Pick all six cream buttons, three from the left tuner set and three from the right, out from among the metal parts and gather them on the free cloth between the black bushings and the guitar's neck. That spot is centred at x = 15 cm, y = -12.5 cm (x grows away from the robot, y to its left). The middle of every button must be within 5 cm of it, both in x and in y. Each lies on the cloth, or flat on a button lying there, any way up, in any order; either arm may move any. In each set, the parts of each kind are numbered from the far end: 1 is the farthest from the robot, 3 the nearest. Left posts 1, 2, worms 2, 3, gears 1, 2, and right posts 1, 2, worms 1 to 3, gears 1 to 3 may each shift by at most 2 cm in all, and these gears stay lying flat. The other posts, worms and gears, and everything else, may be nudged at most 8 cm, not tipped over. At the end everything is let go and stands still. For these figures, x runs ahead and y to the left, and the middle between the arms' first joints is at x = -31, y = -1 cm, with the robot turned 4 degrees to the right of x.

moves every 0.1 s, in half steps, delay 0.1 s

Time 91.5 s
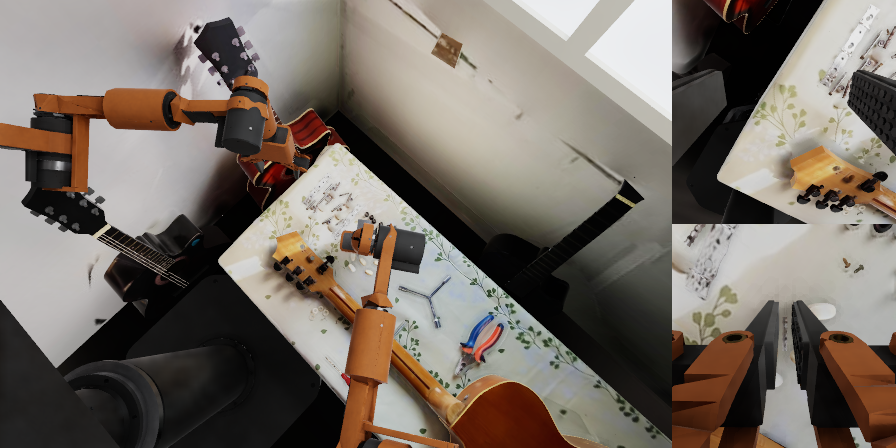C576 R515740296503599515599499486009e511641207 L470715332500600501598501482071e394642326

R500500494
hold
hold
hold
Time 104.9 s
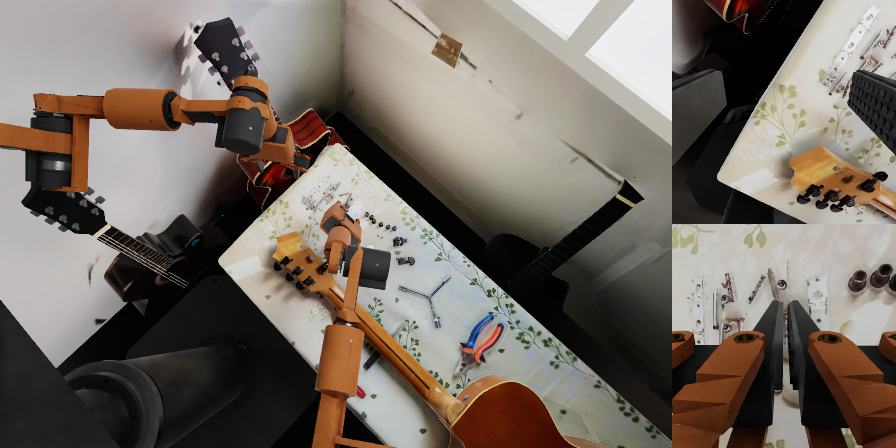C576 R507739319508586550572530438003e501647202 L470715332500600501598501482071e394642326

R500502500
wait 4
R503500500
R506498503
R506498503
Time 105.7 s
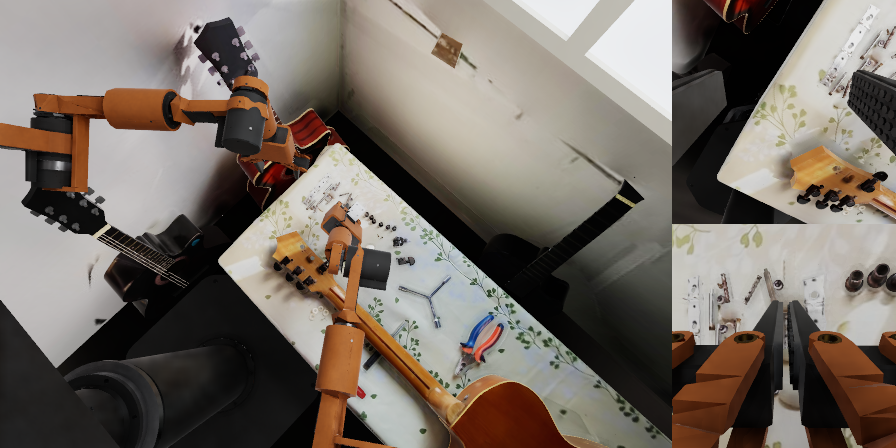C576 R508740319508586550572530437003e502647202 L470715332500600501598501482071e394642326

R507498504
R506500503
R504500501
R501500501500500500508
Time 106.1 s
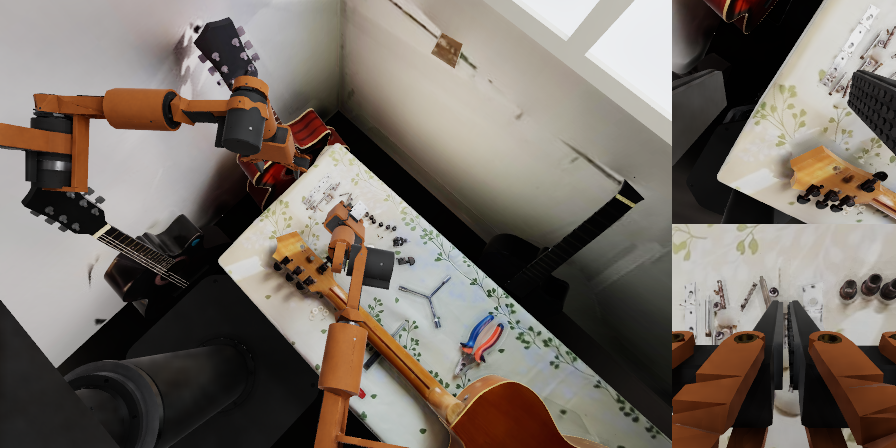C576 R509740320508586550572530437003e502646203 L470715332500600501598501482071e394642326

R500500500500500500508
R501500499500500500506
hold
hold
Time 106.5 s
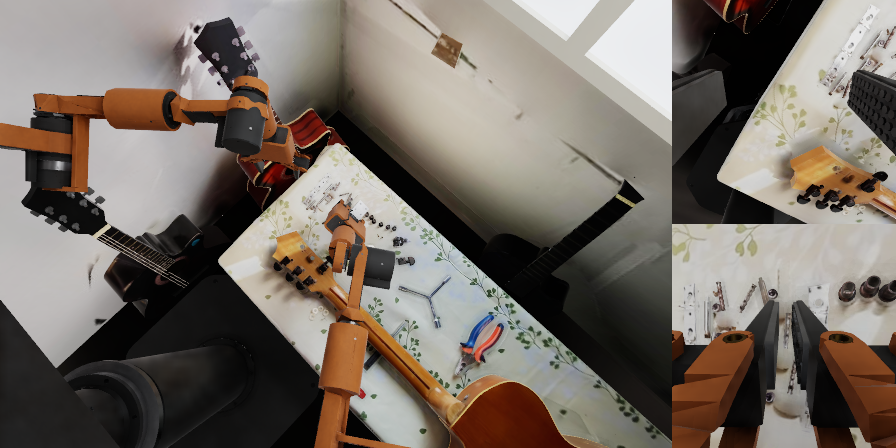C576 R510740320508586550572530437009e502646203 L470715332500600501598501482071e394642326

hold
R500494500
R500490500
R499482501
R503478500
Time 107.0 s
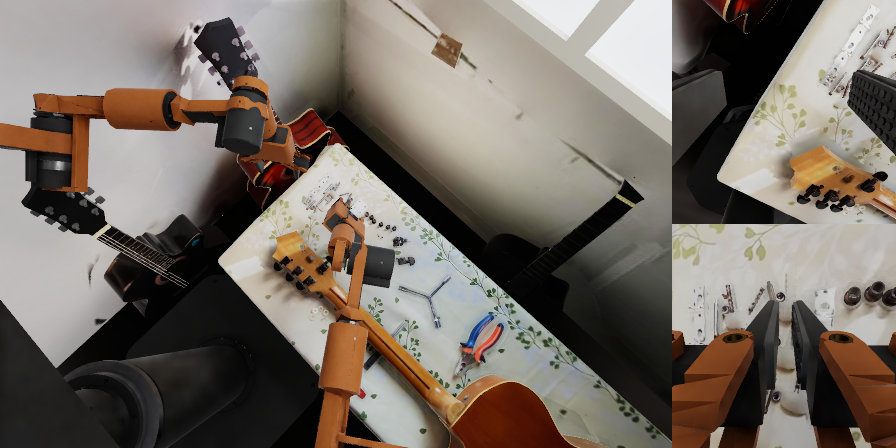C576 R509737321508586551572530438009e503646203 L470715332500600501598501482071e394642326

R501464496500500500522
R502454490500502500522e526506483
R503446486500502500540e528506480
R504440484500498500540
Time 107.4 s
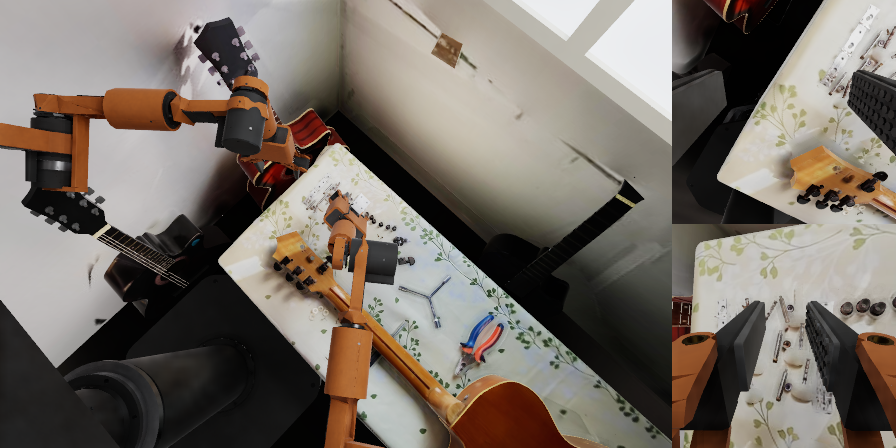C576 R510728320509586551572530437033e506647201 L470715332500600501598501482071e394642326

R502466490500500500534
R503494497500500500516
R501502499500500500506
hold
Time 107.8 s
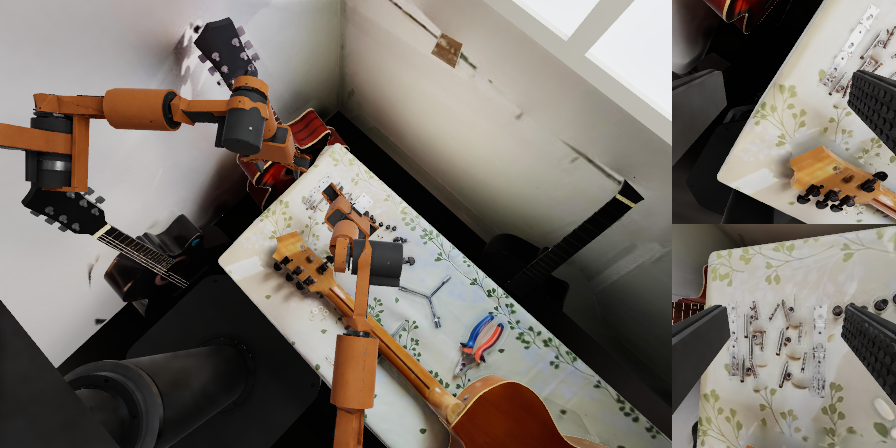C576 R510722318508585551572530438071e509648198 L470715332500600501598501482071e394642326

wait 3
R501498496e501500499
R510490487497500503500e506502494
R521480476494500503500e509504489
R534470464494502503500e514506480
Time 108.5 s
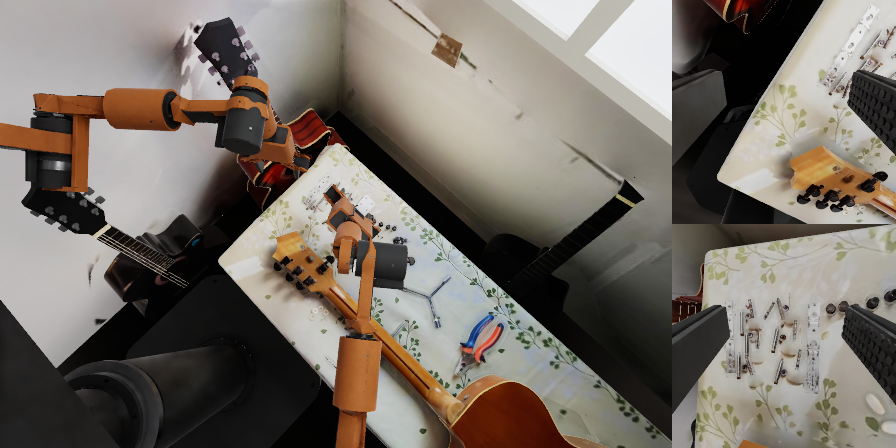C576 R512721316508586550572530437071e510648197 L470715332500600501598501482071e394642326

R543462450493502504500e520508472
R556454437490502504500e522508468
R566446424490502504500e524508462
R573436409491500503500e529508455
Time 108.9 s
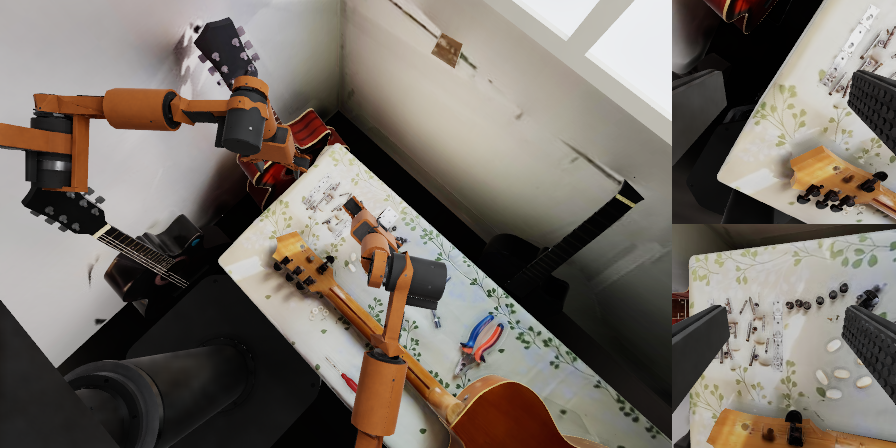C576 R522711305506589544570528435071e514650191 L470715332500600501598501482071e394642326

R580432393490500501500e529508449
R583428379489502500500e529506449
R582426369490502498500e530504448
R578426359490500496500e530502445
